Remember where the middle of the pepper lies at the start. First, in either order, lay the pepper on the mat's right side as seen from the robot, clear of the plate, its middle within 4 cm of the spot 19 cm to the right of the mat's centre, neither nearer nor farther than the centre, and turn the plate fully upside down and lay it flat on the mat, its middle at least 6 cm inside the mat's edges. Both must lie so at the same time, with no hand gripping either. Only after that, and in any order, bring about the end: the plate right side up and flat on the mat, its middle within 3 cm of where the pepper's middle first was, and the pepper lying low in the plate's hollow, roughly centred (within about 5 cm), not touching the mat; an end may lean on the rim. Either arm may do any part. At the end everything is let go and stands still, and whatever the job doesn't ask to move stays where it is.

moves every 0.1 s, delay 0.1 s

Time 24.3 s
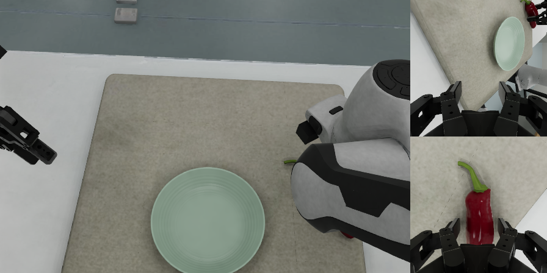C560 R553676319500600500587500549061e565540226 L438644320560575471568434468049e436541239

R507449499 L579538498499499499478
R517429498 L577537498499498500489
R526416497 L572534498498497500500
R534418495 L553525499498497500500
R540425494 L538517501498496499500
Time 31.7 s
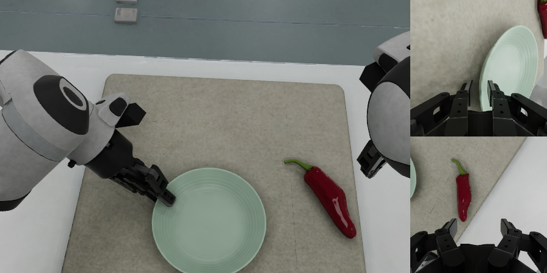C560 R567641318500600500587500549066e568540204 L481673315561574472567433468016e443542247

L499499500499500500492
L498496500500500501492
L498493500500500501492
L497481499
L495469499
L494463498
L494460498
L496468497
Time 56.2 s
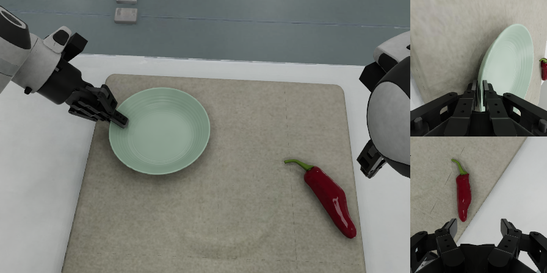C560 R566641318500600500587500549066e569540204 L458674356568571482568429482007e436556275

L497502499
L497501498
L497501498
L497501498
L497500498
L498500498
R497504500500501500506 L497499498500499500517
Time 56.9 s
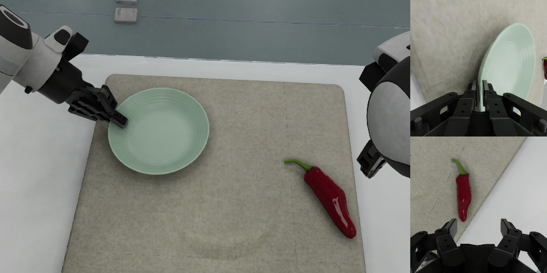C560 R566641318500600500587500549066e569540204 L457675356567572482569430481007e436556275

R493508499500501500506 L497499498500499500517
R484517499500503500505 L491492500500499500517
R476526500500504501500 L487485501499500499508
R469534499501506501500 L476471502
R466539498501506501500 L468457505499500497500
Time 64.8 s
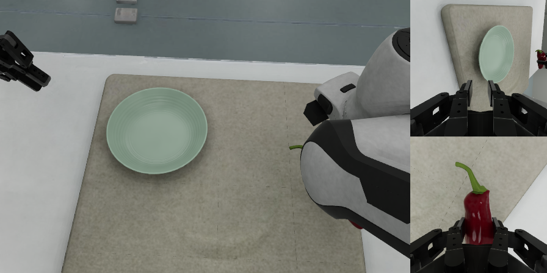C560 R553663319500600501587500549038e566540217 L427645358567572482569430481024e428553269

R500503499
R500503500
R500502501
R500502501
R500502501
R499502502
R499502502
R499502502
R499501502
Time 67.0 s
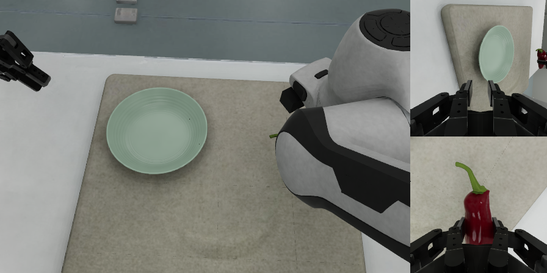C560 R542659325500600503586499551038e565540221 L427645358567572482569430481024e428553269

R416496530501503503490
R416501531501504503490
R416503533501504503490
R417504535501503503490
R418504536502503503490
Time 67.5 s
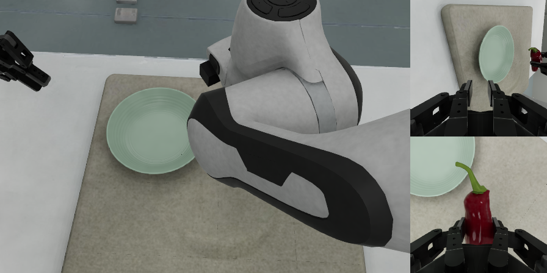C560 R515657334497600507586499551038e559542232 L427645358567572482569430481024e428553269

R420508536503503502490
R422513535503503502490
R432522531503503502490
R440529527502503502490
R457530521502503502490
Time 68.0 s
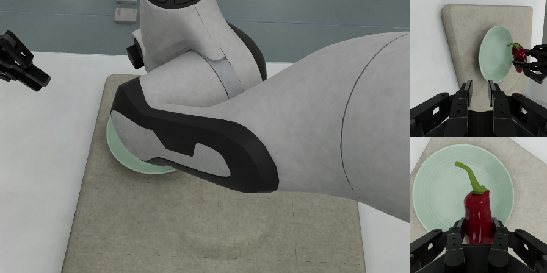C560 R485662347495599510586499551038e549550250 L427645358567572482569430481024e428553269

R470528516502502502490
R482519511502503502490
R490511506501503502490
R494506502501503502490
R494505502501503501490
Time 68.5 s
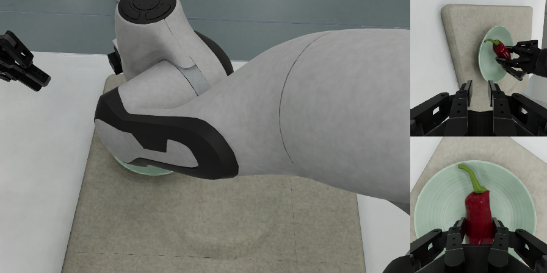C560 R477670352494599511586500551038e544556259 L427645358567572482569430481024e428553269

R495505501501503501490
R495505501
R495505500
R495505500
R495505500
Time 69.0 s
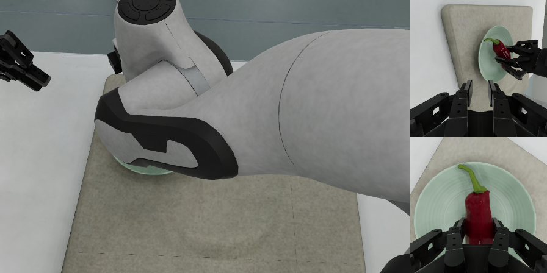C560 R476670352494599511587499550038e544557259 L427645358567572482569430481024e428553269

R496505499
R496504499
R496504499
R496504499500501501524
R496504499500501501524
R496504499500501501524
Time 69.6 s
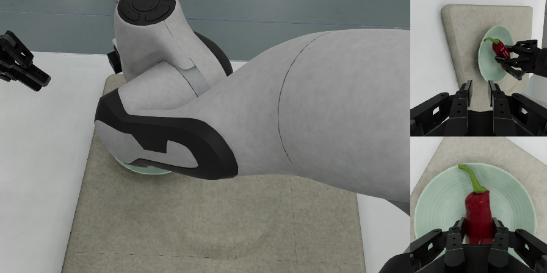C560 R476670352494599512587499550041e544557259 L427645358567572482569430481024e428553269

R496503499500501501517
R496491499500501501506
R498480500
R499458501
R503441499
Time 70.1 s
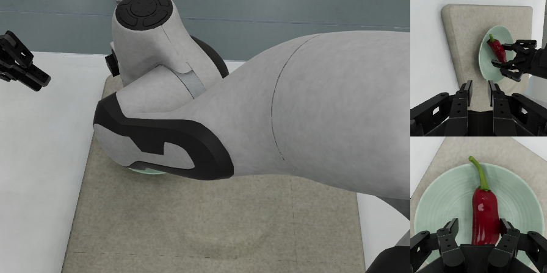C560 R474671352493599512587500550062e543557260 L427645358567572482569430481024e428553269

R505427497
R507420494
R506432491
R505448489
R504469489497500502500
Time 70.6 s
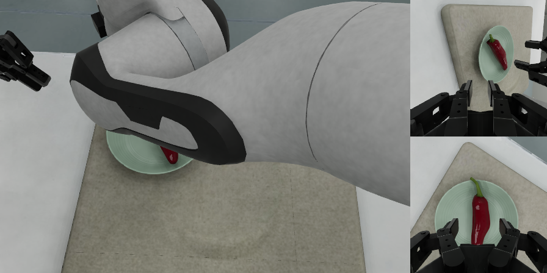C560 R474650355495599514587498549062e546553255 L427645358567572482569430481024e428553269

R503485489497500502500
R503493489496500502500
R503494489496500502500
R503494489496500502500
R502494489496500502500
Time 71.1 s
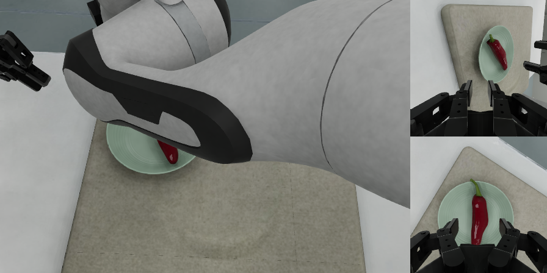C560 R475645355495599515587497549062e547552253 L427645358567572482569430481024e428553269

R502493491497500502500
R503493493
R503494495
R503497496
R502500497
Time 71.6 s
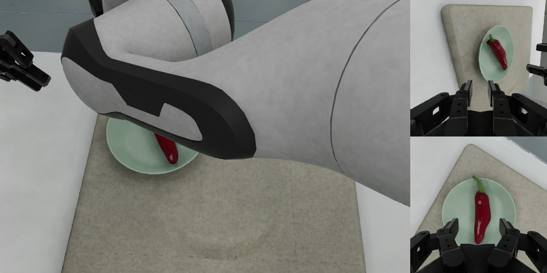C560 R475643353493599512588500548062e547551252 L427645358567572482569430481024e428553269

R501503497
R501503498
R500502500
hold
R499499502
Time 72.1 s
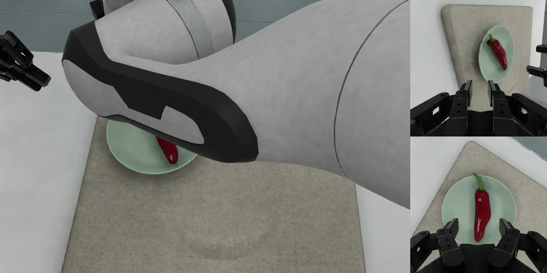C560 R475644351494599511587500548062e548550251 L427645358567572482569430481024e428553269

R499499502
R499499502
hold
hold
hold
hold
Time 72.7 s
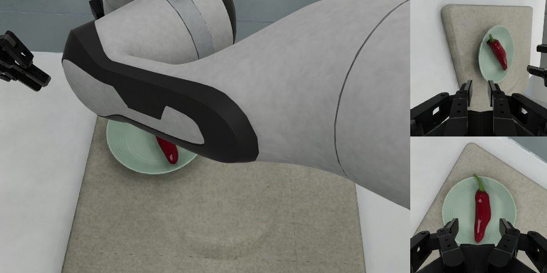C560 R475644352493599512587500549062e548550251 L427645358567572482569430481024e428553269

hold
hold
hold
hold
hold
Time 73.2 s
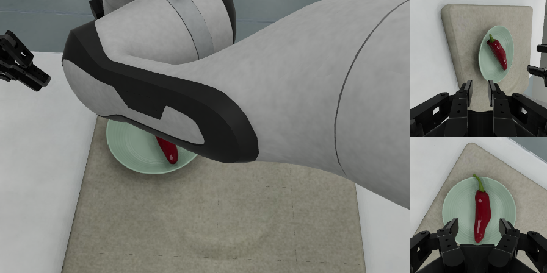C560 R475644352493599512587500549062e548550251 L427645358567572482569430481024e429553269

hold
hold
hold
hold
hold
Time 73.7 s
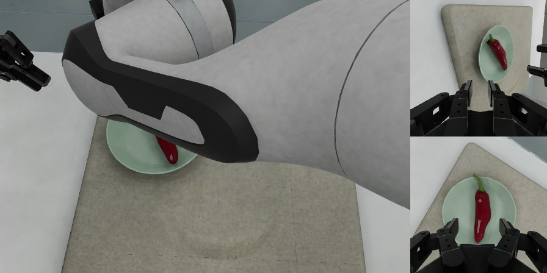C560 R475644352493599512587500549062e548550251 L427645358567572482569430481024e429553269

done
